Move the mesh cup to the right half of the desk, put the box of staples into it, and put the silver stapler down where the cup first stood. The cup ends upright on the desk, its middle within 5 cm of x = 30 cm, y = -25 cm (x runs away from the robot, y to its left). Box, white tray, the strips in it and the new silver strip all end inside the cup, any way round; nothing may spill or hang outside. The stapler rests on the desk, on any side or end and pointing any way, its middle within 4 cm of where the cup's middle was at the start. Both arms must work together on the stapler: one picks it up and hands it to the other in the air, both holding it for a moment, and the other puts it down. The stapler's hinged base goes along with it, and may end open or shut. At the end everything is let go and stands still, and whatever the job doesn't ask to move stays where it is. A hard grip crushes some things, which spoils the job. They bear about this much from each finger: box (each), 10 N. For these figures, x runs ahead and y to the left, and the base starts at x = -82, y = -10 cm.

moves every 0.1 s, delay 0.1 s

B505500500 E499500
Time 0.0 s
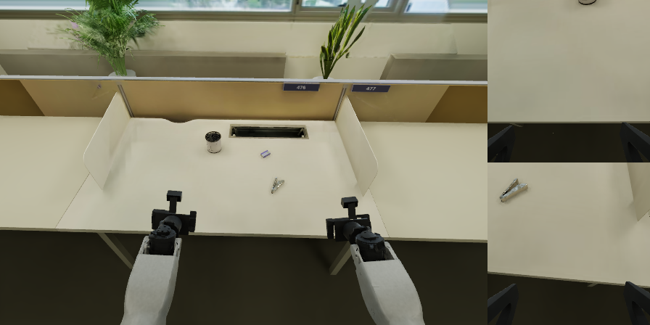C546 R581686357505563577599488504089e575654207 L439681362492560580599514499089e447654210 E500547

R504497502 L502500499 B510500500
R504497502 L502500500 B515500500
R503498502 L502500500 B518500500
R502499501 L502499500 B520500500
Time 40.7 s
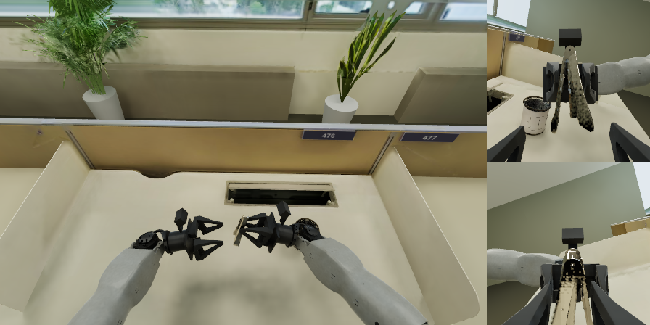C546 R493655334406465502492527596033e593645240 L481663333598486511507474404072e410642224 E500547

L521500499
L521500499
L518500500
L516499501
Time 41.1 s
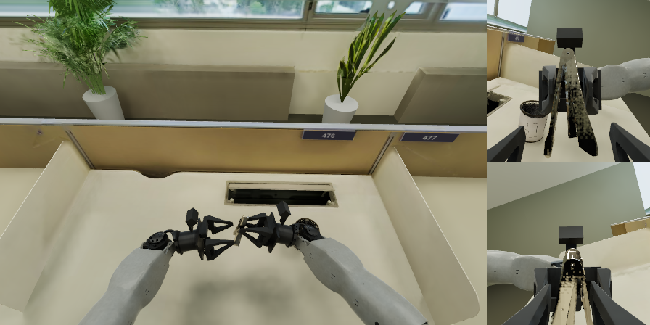C546 R493655334406465502492527596033e593645240 L489663333598486512508474404072e413644224 E500547

L511499501
L507499501
L502501501500500500460
L500502500500500500460
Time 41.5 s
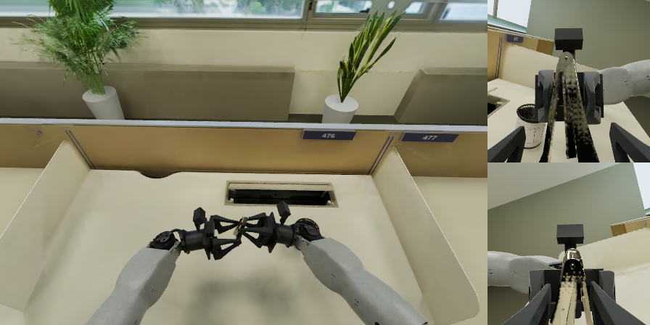C546 R493655334406465502492527596033e593645241 L493662333598486512508474404065e415645224 E500547

L500501500500500500460
L500502500500499500460
L500502500500499500460
L499502500500500500460
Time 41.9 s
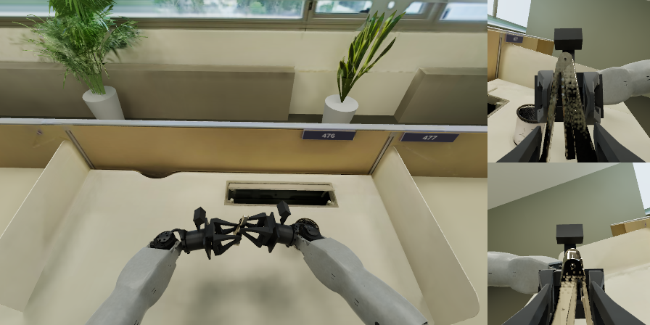C546 R493655335406465502492527596033e593645241 L494662333598486511507474404044e415645224 E500547

L500502501
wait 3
R504501499500500500524 L497500500
R508501499500500500524 L493499500
R515501494500500500521 L485505505498497505490
R522503490 L477511511496494510490
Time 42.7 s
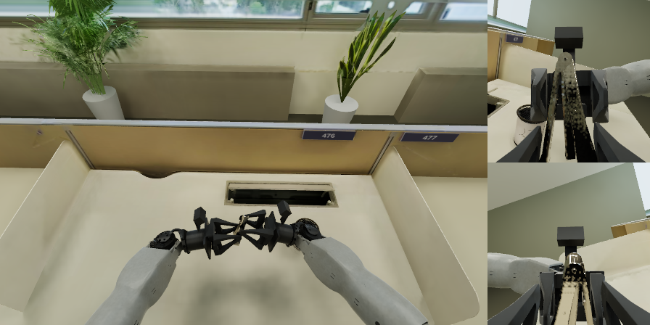C546 R494654335407464502492526596053e594645240 L493662334598486512508474404044e414644224 E500547

R525505480 L468522519493489518490
R522508469 L462531526490485524490
R518508461 L461537527489484528490
R514508457 L464538527489484529490
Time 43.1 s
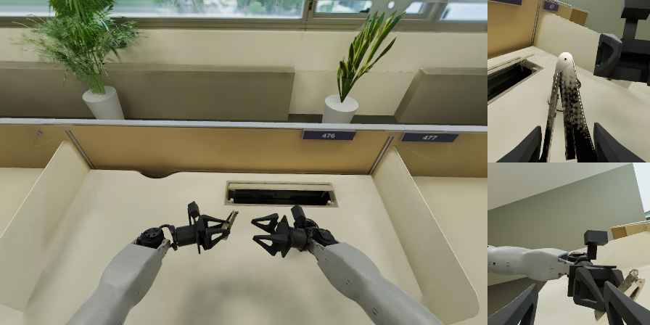C546 R503653328407464502492525596055e601644233 L482672343594516530533468411044e407641224 E500547

R513506457 L466537528489484528490
R514506457e519499461 L467536529489484528490
R515506458e518498461 L469534531490484528490
R514506457 L469533532490484528490
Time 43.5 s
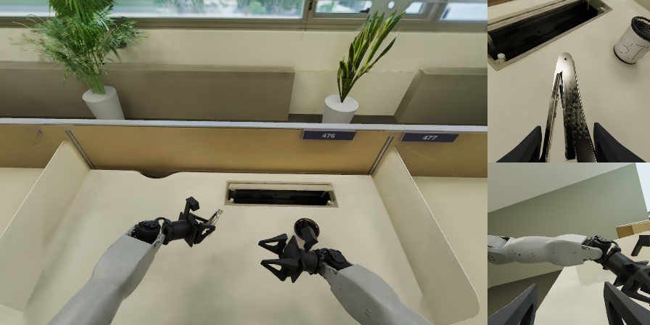C546 R507652312407463502492526596055e610644220 L466689354568558544566476429044e404638227 E500547

R512507460 L473532531490485525490
R511507463 L476534529491486523490
R507506475 L484534522493490516490
R505504484 L491535515495493511490
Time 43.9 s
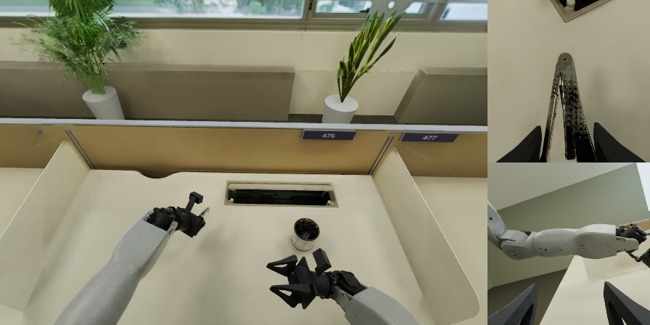C546 R511654298407464502491527596055e616641209 L454704365532583545585496448044e410639236 E500547

R503503493 L496532507497497505490
R502502497 L499530503
R502503499 L501522501
R501503499 L499516501
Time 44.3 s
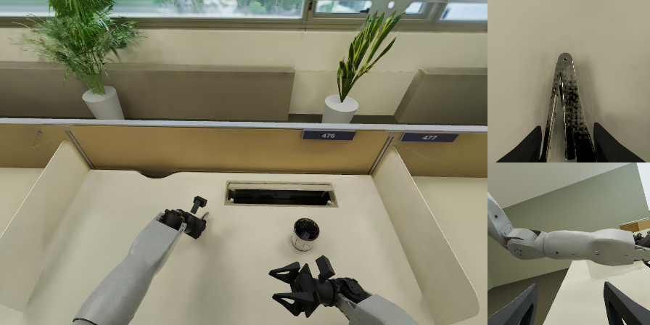C546 R512654295407464502492527596055e618640206 L452716368524587543587500452044e416641242 E500547

R500502500 L499508502
L501504502
L501502501
hold
